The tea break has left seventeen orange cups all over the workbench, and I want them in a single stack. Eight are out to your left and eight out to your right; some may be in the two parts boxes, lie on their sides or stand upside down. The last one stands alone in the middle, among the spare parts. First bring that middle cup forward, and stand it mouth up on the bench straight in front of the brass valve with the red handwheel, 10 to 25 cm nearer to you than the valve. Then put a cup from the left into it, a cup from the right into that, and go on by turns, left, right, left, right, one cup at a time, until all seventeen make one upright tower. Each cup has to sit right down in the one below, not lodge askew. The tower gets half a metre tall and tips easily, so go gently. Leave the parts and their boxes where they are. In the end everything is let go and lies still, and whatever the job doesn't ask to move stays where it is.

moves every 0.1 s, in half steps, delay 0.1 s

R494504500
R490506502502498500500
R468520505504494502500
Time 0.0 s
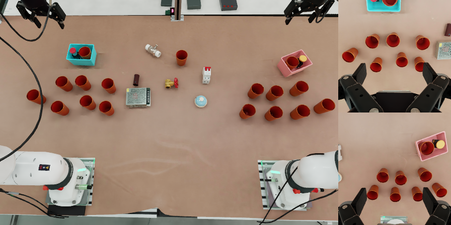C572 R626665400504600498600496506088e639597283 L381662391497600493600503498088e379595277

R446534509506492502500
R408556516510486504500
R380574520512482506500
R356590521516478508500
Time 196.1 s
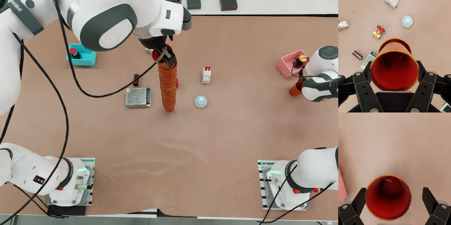C572 R678748368532595504513500401088e649599289 L495641344517597514561501420068e391594261

R500514514 L518518508488502510490
R500514512500500502500 L524514508488502510490
R502510510 L530512511488502510490
R502506508 L534512511486500512490
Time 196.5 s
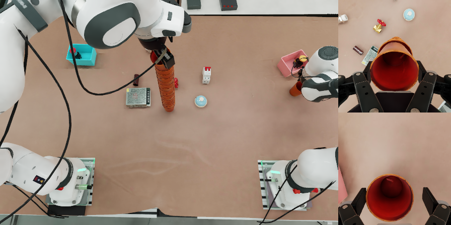C572 R677750369531595504513500401088e650600290 L494643344512599511560502420068e392594264

R502502506 L534510509486500510490
L534512509486498510490
L534512511486498510490
R498496496 L532510509488498508490
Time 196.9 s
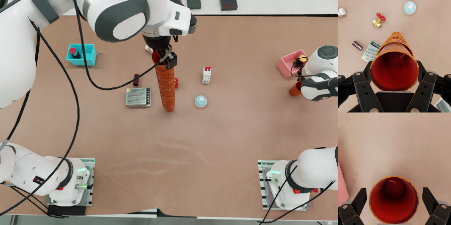C572 R678751370531595504513500401088e650600292 L494646344505600506560502420068e396596270

R498496496 L532508509488500506490
R498496496 L530508509490500506490
R498496496 L526508508490500506490
R498496496 L526510506490500506490
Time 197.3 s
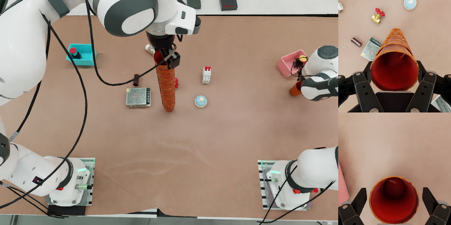C572 R678751370531595504513500401088e650600292 L495647345501600503560502420068e398597275

R498496496 L526512506492498502490
R498496496 L524516504494498502490
R498496496 L522518504
R498496496 L520522504
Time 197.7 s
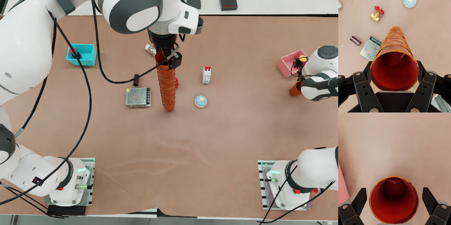C572 R678751370531595504513500401088e650600292 L496648345501600502560501420068e400598277

R498496496 L518526504
R498496496 L518530504
R500500500 L500500500500500500490
hold
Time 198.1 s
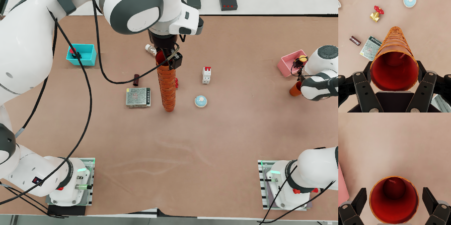C572 R678751370531595504512500401088e650600292 L496648345501600502560501420068e400598277

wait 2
R500500500500500500460 L500500500500500500520
R500500500500500500460 L500500500500500500520
R500500500500500500460 L500500500500500500520
R500500500500500500460 L500500500500500500514
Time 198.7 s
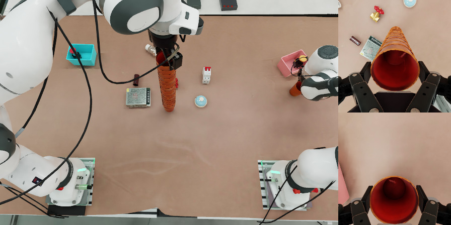C572 R678751370531595504512500401068e650600292 L496648345500600502560501420087e400598277

R500500500500500500460
R500500500500500500460
R500500500500500500460
hold
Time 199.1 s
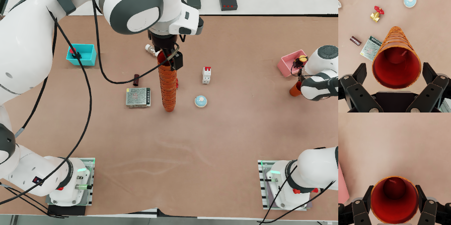C572 R678751370531595504512500401068e650600292 L496648345501600502560501420088e400598277

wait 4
R500494500 L500496500
R500488500 L500490500
R498462500 L500466500
R496436498 L500440498
R468400493500484496490 L480408504
